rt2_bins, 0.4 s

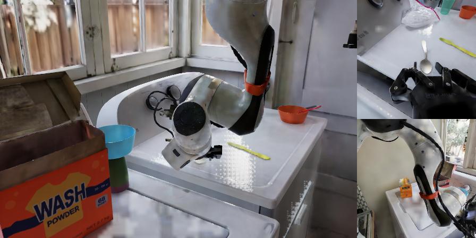R 580 -263 23, 38 -67 -64, -87 -50 1, 62. Camera 92 458 462, 58 -74 -34, -78 -62 0

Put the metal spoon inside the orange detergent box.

0 128 128 119 128 128 128 67
